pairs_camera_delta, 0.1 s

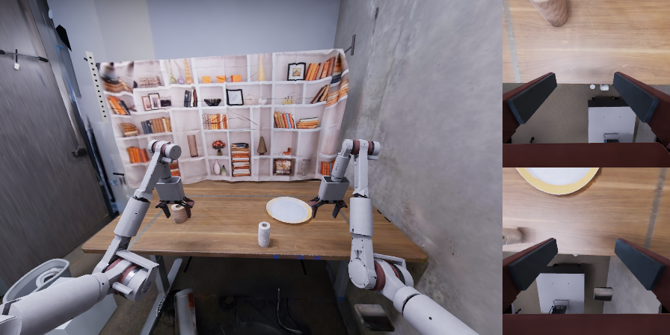R 298 202 704, -1 84 53, 100 0 1, 78. L -297 204 707, 1 84 54, 100 0 -1, 78. Base. Head 0 21. Camera 586, 0 -94 -35

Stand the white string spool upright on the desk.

R: position x=+0 y=+0 z=+0 rotation rx=+0.0 ry=+0.0 rz=+0.0 | L: position x=+0 y=+0 z=+0 rotation rx=+0.1 ry=+0.0 rz=+0.0 | base forward=+7 left=-6 turn_left=+0.0
